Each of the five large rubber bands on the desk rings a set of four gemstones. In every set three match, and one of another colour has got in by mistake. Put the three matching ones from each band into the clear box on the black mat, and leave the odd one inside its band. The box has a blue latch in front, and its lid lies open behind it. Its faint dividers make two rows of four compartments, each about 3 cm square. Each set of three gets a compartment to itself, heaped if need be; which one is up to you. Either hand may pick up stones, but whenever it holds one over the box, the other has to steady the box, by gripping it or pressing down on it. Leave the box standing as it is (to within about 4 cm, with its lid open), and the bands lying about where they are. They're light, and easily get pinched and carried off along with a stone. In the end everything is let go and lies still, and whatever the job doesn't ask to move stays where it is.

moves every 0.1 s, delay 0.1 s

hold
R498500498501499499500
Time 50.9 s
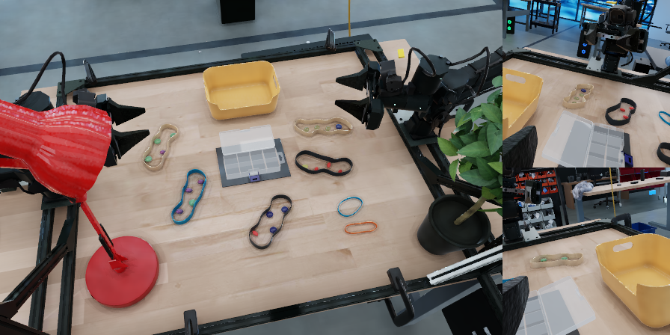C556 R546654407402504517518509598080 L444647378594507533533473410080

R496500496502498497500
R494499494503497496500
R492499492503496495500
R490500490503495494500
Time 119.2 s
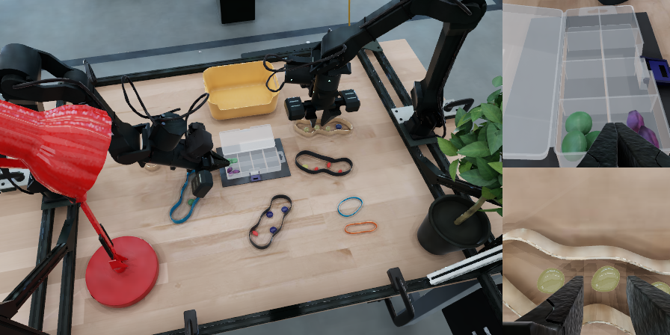C556 R541696416500600498598500522022 L485690379583552520523499403000

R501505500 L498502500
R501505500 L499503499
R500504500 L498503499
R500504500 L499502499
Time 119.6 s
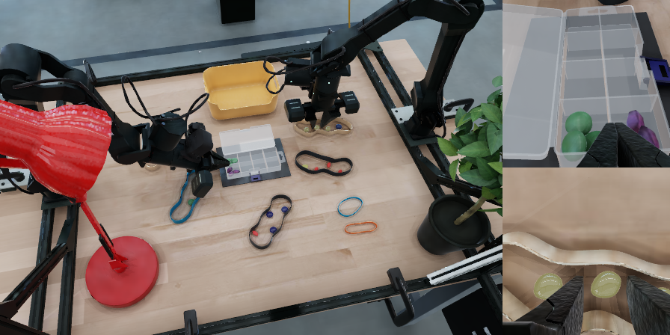C556 R541698416501600498598500522022 L485690379583552520524499403000

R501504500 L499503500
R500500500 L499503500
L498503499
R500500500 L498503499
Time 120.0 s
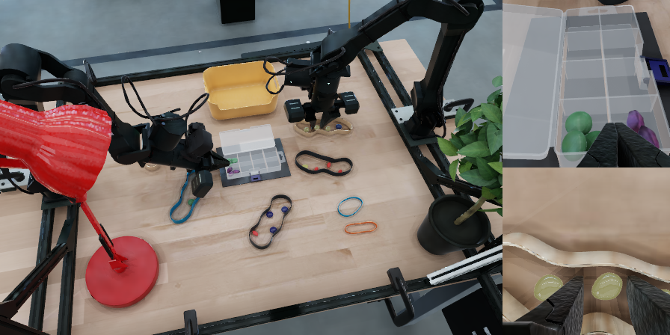C556 R541698416500600498598500522022 L485690379583552520524500403000

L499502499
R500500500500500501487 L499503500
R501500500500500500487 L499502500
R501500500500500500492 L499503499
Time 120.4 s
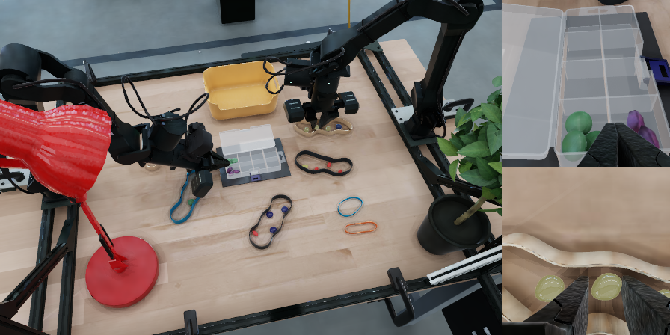C556 R541698416500600498598500522015 L485690379583552520524500403000

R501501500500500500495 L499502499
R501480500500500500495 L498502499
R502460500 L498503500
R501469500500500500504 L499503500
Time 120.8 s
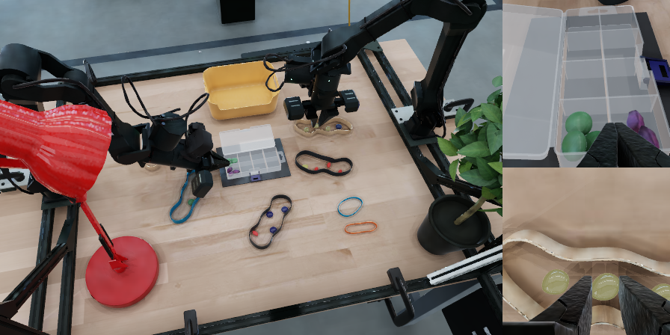C556 R541693416500600498598501522014 L485690379583552520524500403000

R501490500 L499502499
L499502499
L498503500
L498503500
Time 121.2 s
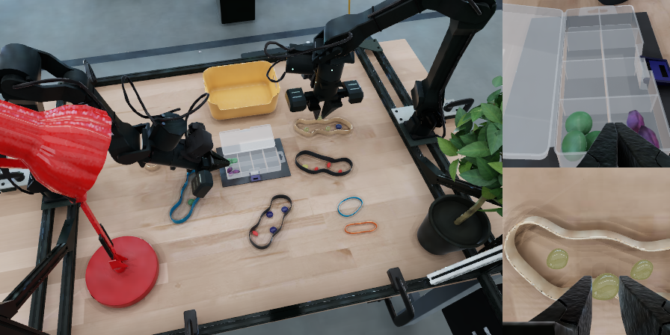C556 R541688416501600498598500521014 L485690379583552520524500403000

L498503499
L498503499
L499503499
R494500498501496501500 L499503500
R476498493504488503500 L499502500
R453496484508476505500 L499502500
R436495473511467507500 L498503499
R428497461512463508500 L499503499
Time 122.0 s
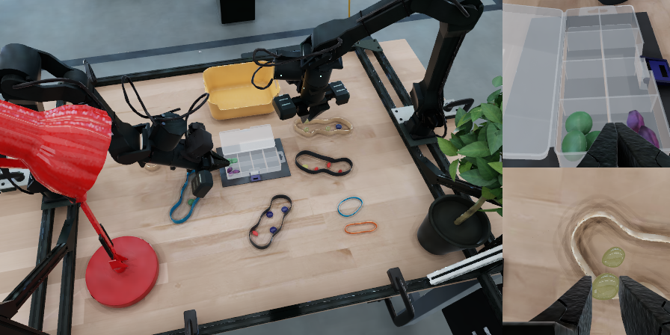C556 R529687411496600504590502543014 L485690379583552520524500403000

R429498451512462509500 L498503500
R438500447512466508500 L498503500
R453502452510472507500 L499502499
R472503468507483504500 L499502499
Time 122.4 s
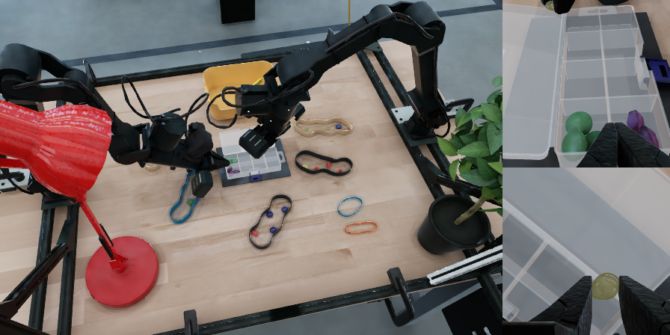C556 R503688392480597513558501581014 L485690379583552520524499403000

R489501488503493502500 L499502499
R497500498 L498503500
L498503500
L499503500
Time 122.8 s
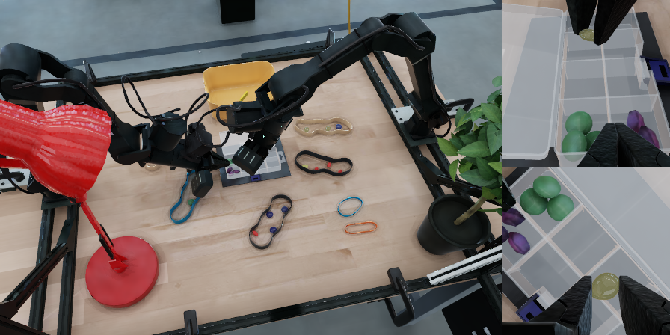C556 R498689386476596515549499587014 L485690379583552520524500403000

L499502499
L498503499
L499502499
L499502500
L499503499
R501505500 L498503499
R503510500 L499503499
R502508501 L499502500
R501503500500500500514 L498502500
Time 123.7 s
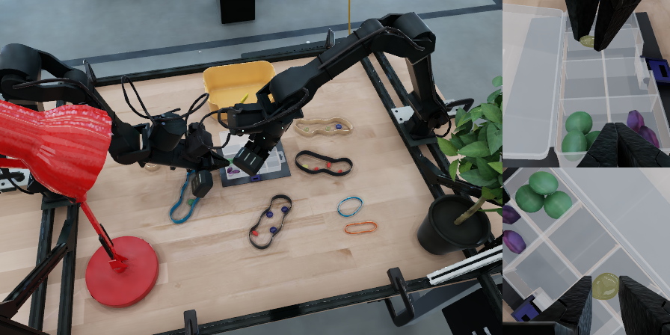C556 R498690386476596515549499587014 L485690379583552520524500403000

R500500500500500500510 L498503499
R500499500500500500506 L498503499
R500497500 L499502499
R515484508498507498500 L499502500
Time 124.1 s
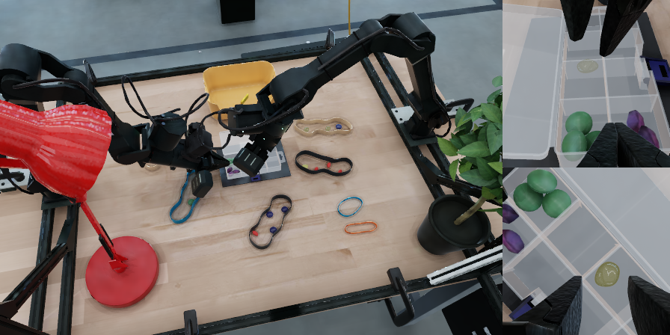C556 R498691386476596515549499587024 L485690379583552520524500403000

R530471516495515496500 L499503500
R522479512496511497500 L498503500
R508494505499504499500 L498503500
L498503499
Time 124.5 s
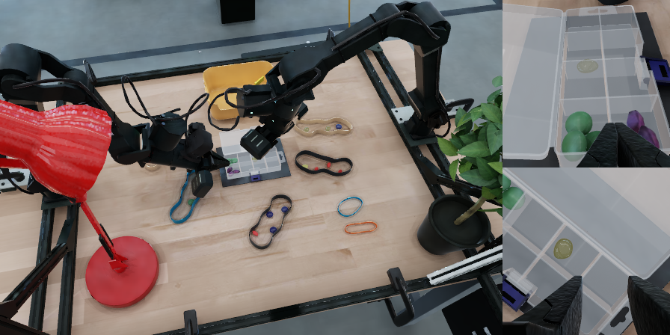C556 R505683391481597514561501579023 L485690379583552520524500403000

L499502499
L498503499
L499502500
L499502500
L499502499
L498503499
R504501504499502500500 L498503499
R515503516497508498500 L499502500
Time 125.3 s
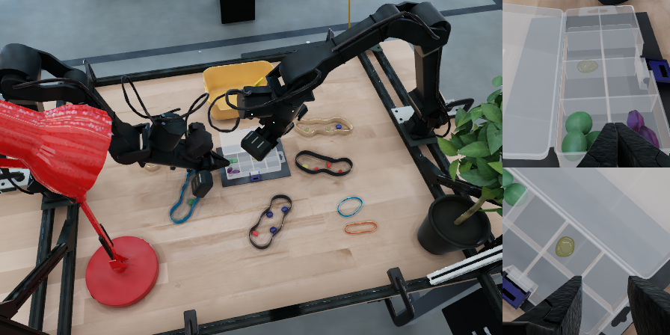C556 R506683391481597514560500580023 L485690379583552520524500403000

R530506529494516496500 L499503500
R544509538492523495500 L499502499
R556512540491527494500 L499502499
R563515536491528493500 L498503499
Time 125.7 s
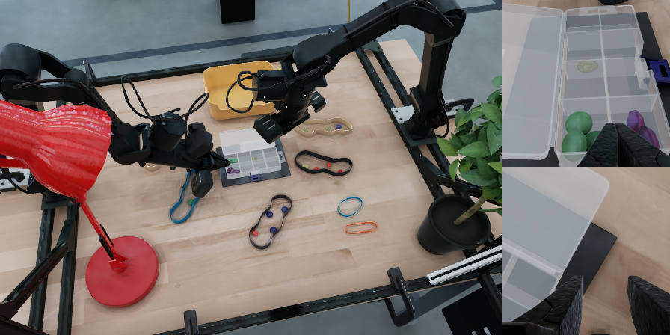C556 R519685403489599510578502563023 L485690379583552520524500403000

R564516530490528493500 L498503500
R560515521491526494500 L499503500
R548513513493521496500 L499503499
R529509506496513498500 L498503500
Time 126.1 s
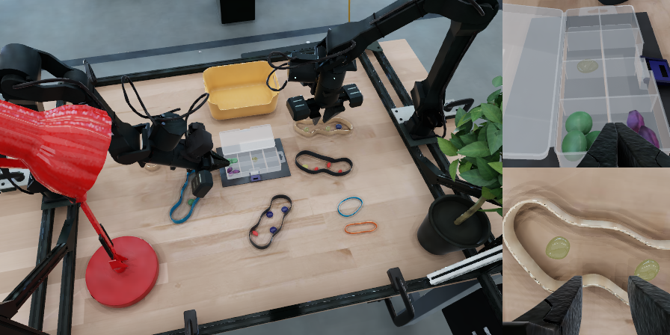C556 R544691414500600500596500529023 L485690379583552520524500403000

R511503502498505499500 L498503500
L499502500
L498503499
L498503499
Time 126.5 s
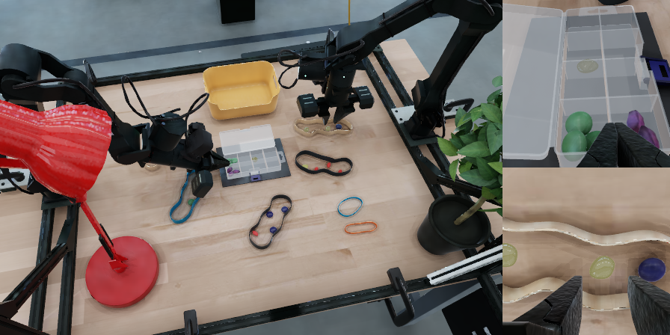C556 R549692415501600497598500522023 L485690379583552520524500403000

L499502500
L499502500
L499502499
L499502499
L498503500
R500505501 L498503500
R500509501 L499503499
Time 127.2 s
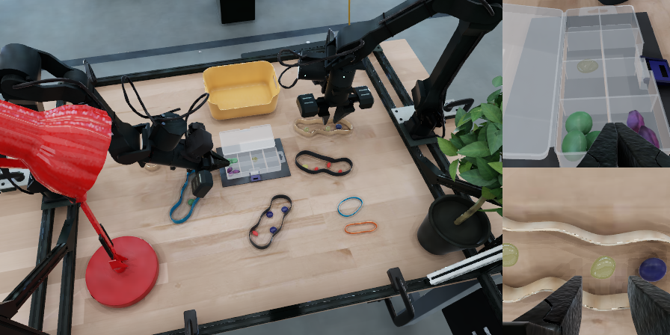C556 R549692415501600497598500522023 L485690379583552520524500403000

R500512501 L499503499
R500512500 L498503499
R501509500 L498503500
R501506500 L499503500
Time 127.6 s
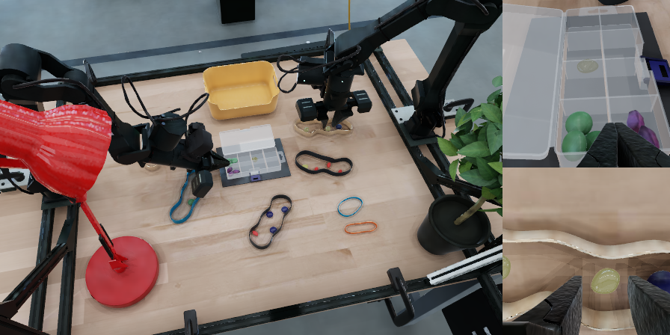C556 R549696415501600497598500522023 L485690379583552520524500403000

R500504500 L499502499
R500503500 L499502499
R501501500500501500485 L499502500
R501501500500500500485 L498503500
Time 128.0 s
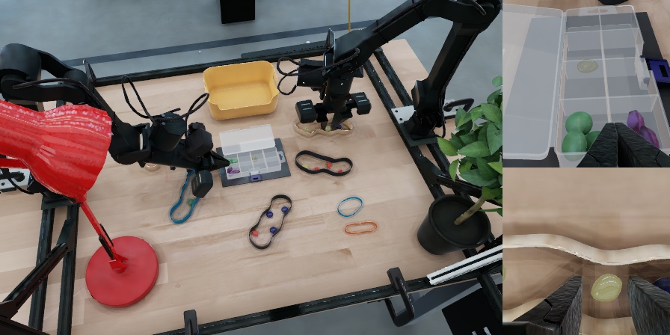C556 R549698415501600497598500522020 L485690379583552520524500403000

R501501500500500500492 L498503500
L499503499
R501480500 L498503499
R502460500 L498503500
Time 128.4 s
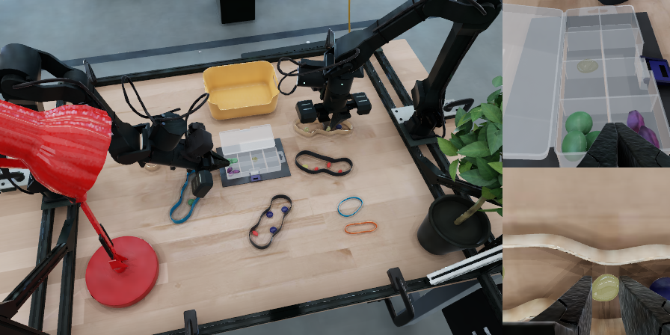C556 R548697415500600497598500522014 L485690379583552520524500403000

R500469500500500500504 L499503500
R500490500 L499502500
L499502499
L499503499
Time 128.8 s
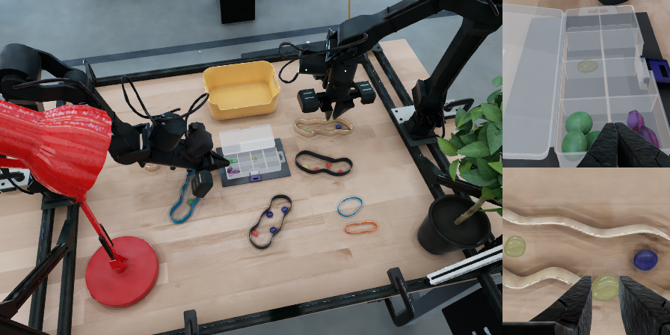C556 R549688415501600497598500522014 L485690379583552520524500403000

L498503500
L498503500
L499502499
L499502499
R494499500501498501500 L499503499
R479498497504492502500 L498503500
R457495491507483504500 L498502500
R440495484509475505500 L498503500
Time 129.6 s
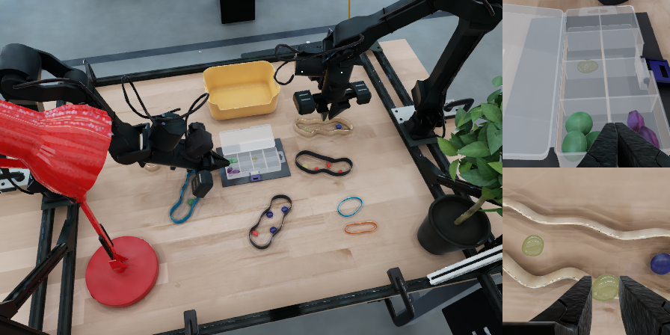C556 R543688414499600501596501529014 L485690379583552520524500403000

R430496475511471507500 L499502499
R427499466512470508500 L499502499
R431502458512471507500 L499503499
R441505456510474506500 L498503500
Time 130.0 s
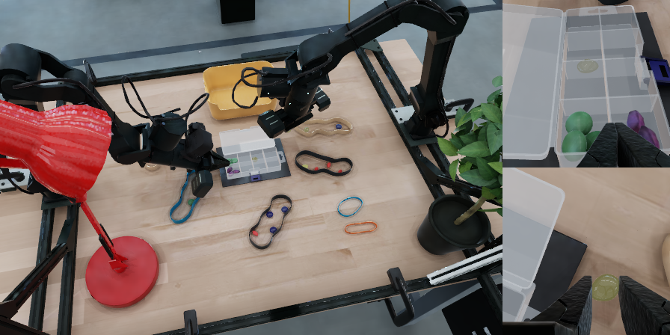C556 R516687403487598513577502564014 L485690379583552520524500403000

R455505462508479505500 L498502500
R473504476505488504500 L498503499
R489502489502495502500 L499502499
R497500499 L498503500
